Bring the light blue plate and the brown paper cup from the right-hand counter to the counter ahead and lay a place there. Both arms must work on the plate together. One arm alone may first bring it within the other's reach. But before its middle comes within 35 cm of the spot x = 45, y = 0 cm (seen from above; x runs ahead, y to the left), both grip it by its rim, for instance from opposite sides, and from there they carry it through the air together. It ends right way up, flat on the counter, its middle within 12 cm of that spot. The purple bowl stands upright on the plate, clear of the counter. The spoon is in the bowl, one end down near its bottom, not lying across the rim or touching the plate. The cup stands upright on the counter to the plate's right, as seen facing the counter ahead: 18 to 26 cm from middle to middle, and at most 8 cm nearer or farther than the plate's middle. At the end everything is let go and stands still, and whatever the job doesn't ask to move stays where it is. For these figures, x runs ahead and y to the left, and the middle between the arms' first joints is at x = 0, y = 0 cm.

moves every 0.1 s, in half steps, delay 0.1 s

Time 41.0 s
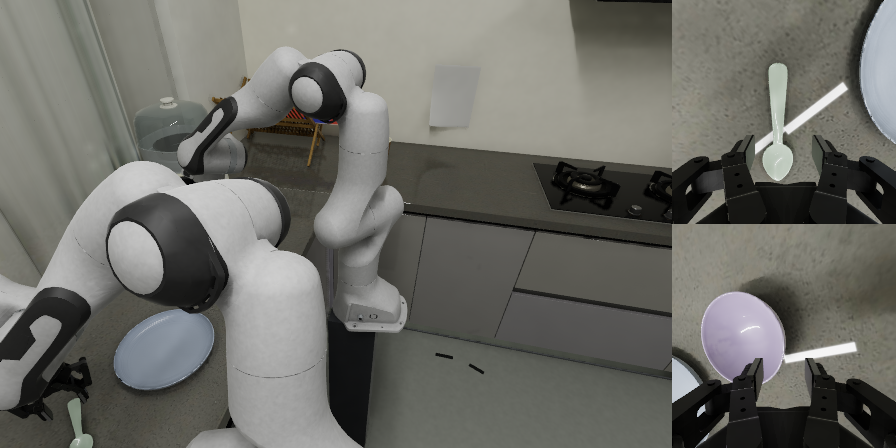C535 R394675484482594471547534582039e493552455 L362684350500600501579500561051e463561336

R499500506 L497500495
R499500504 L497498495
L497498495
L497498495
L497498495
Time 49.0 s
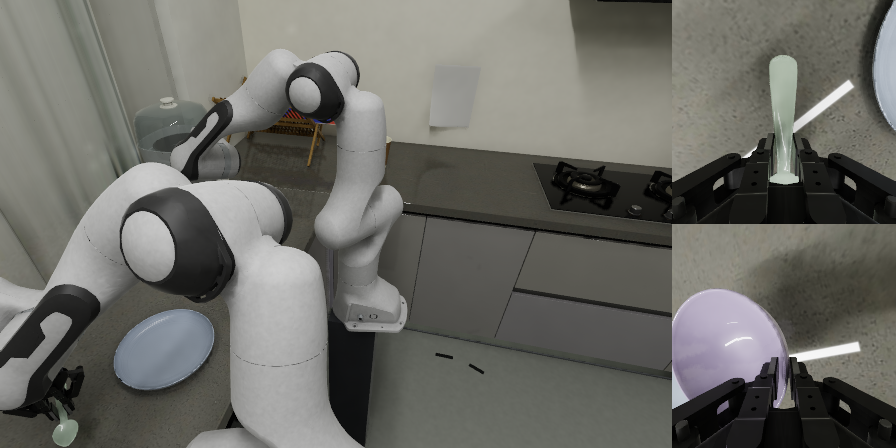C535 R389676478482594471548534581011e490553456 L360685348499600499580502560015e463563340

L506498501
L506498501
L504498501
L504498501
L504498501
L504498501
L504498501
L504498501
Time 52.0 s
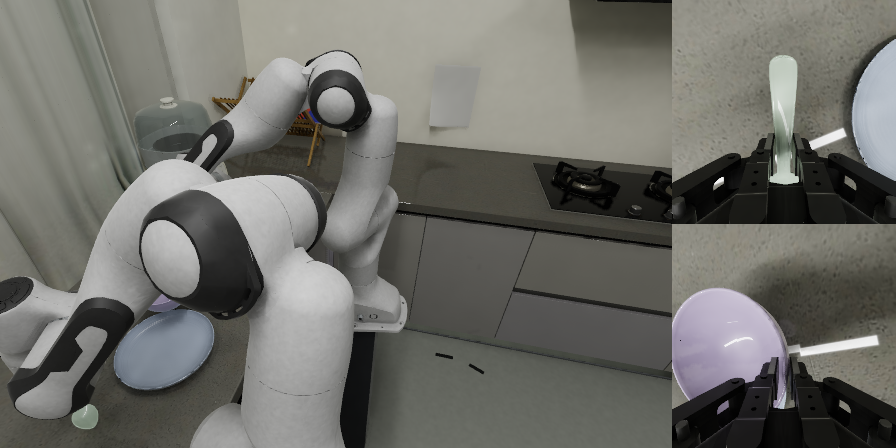C535 R392677435482593467545537581011e497551442 L365679352481598509557503582015e474557332

R523510425511508503490 L493476504509476522490
R523512423510508506490 L492474502508474523490
R523514423510508506490 L492472502506474525490
R521514433510508506490 L490470500506476523490
R519524444509508504490 L492468500506472525490
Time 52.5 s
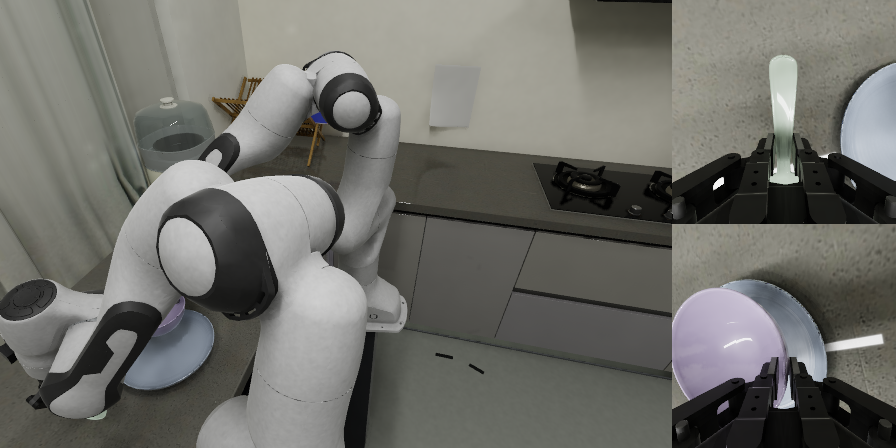C535 R395679417482593469545536582011e499551438 L367677354472595513545501589015e479557331

R516532455507508504490 L491464498507470527490
R512532472507506504490 L491468496504476524490
R507542486505506503490 L492468494504476524490
R503548495505506503490 L490466494504476524490
R502550501505506503490 L490468494504478524490
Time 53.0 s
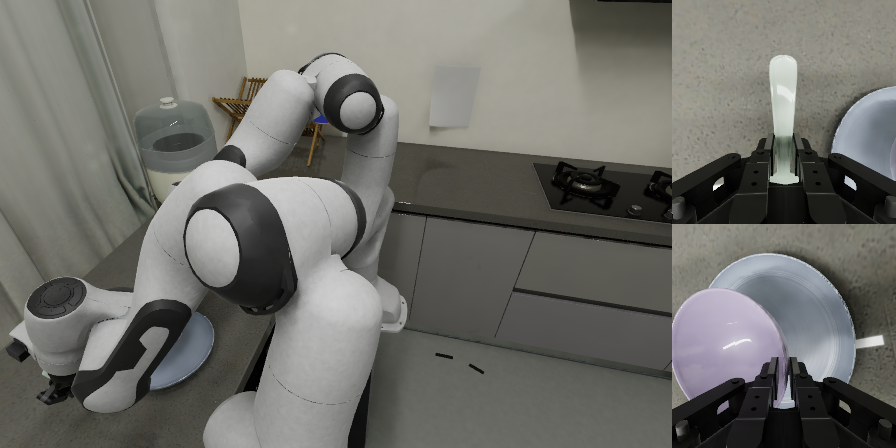C535 R397681408480594471545535582011e498551437 L368675356462592514533499595015e485558333

R502548501505506503490 L490470494501482520490
R503544503 L490472492500484518490
R502538501 L489474490500486516490
R501530504 L487474491500488516490
R501530504 L487478491499492515490
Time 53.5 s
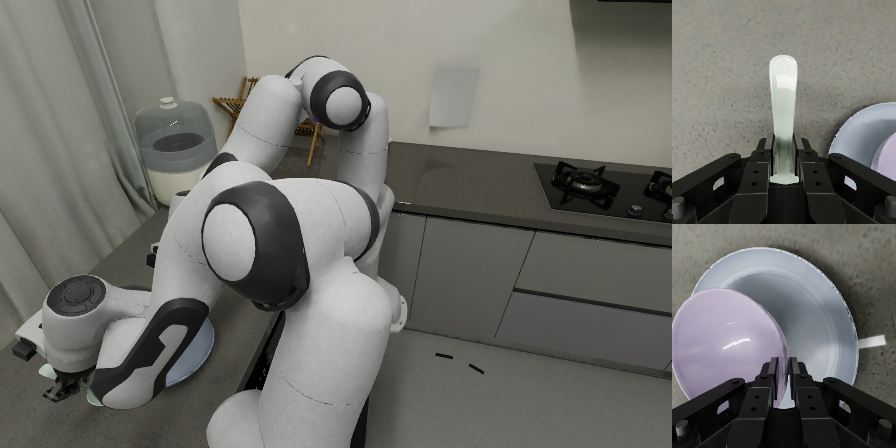C535 R397687408480594471546535581011e491552440 L368673356456589512524498597015e488558334

R501528504 L488480493499494513490
R501526504 L488480493498494511490
R503524503 L488480493498496511490
R503520503 L488480493498496511490
R503516503 L488480493498496511490
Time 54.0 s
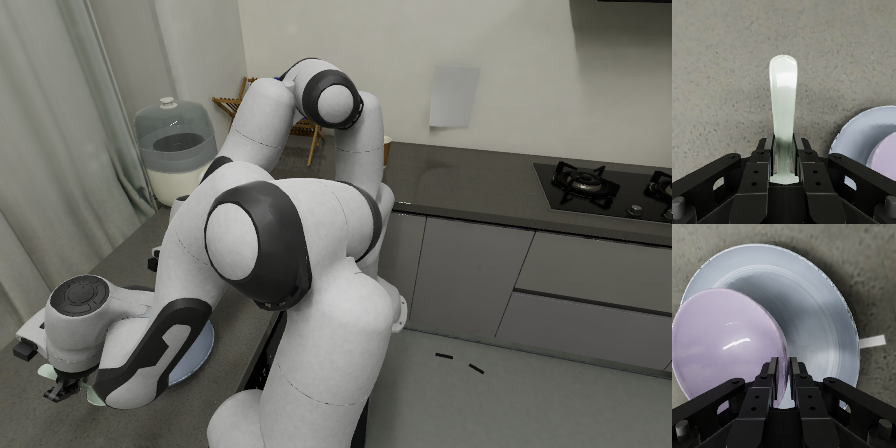C535 R397690408480594471546535581011e488553442 L368673356455589512523498597015e489559334

R501514506 L488480493498496511490
R501512506 L488480493498496511490
R501510506 L488480493498496511490
R501510506 L490482494496498509490
R501510506 L493488496496500507490
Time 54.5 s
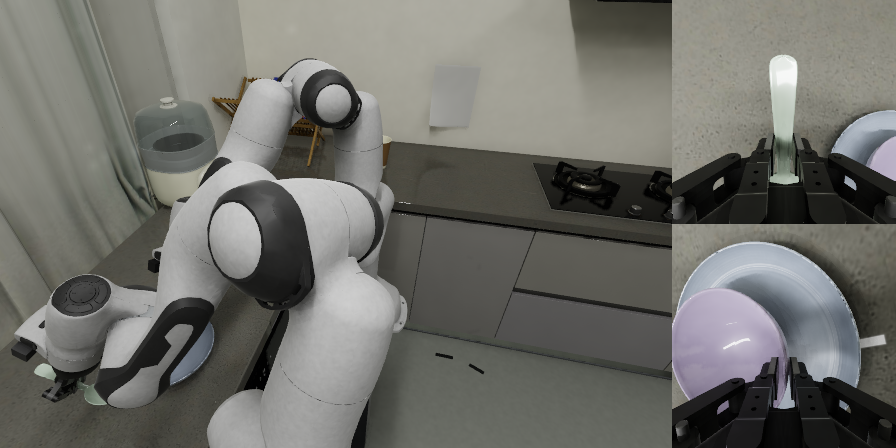C535 R397691408480594471546535581011e487553442 L367671356453588512521498598015e489559334

R501510506 L497494497
R501510506
R503510505
R502506501
R502504501
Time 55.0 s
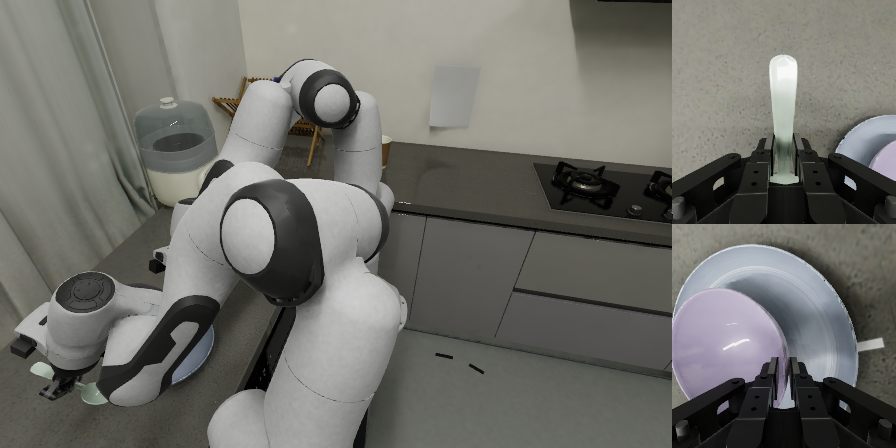C535 R397692408478594473547534582011e486554443 L367670355451587510521500598015e491560336

R502504501
R502504501
R502504501
R502504501
R502504501
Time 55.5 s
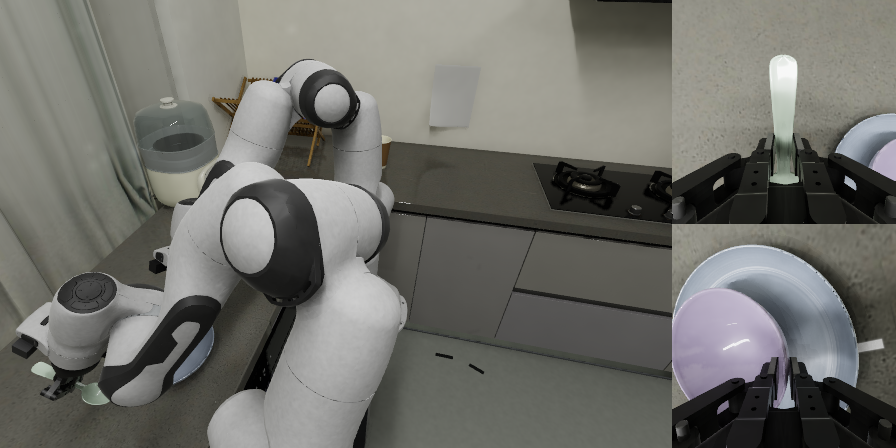C535 R397692408478594473547534582011e486554443 L367670355451587510521501598015e491560336

R502504501
R502504501
R502504501
R502504501
R502502501
R502502501
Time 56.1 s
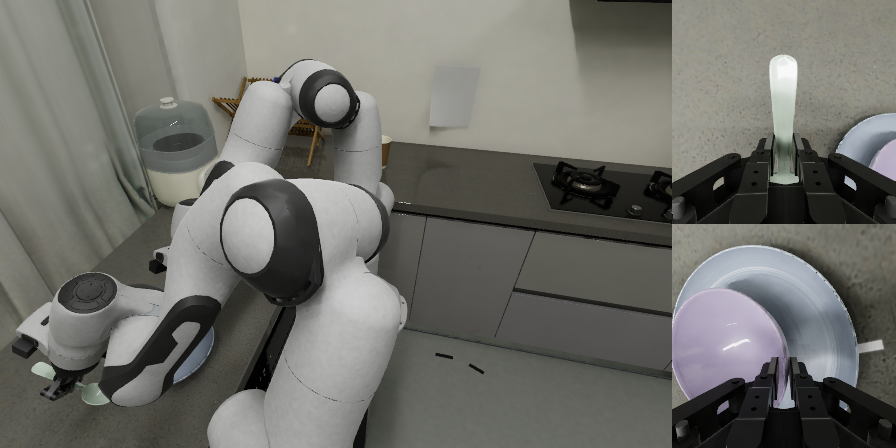C535 R397692408478594473547534582011e486554443 L367670355451587510522501598015e491560336

R502502501
R502502501
R502502501
R502502501
R502502501
R502502501
R502502501
R502502501
R502502501
R502502501
R502502501
R502502501
R502502501500498498519
R502502501500498498519
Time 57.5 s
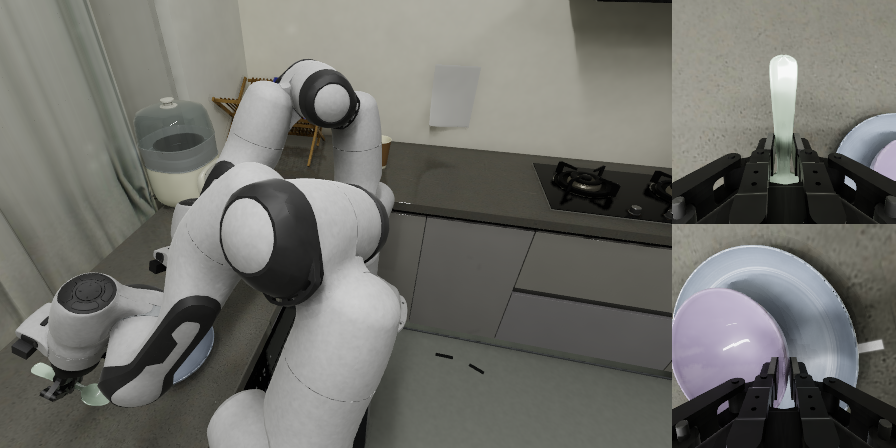C535 R397692408478594473547534582011e486554443 L367670355451587510521501598015e491560336

R505494505500498498519
R501478504500498500510
R500454508
R500434510
R506418523501496504500
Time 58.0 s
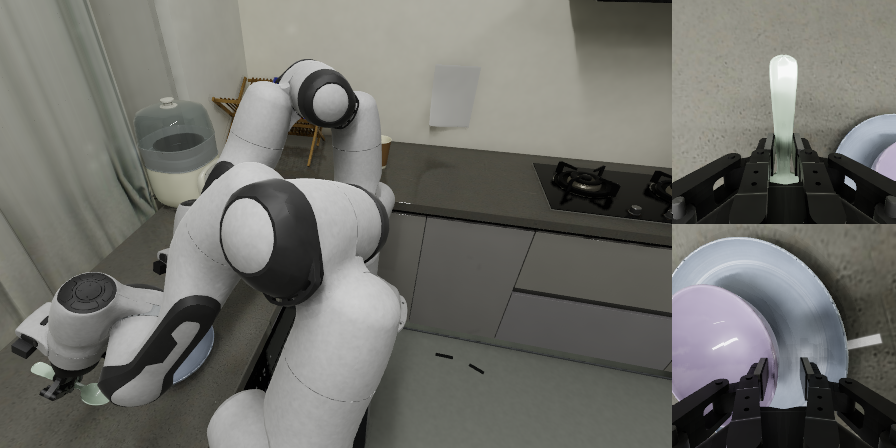C535 R400693410481594473549533581030e487553443 L367670355451587510522501598015e491560336

R509408531501496506500
R515410544502496508500 L502500508
R521416555502496510500 L503502514
R525422562502496510500 L508502533
R528424563502496508500 L514504548
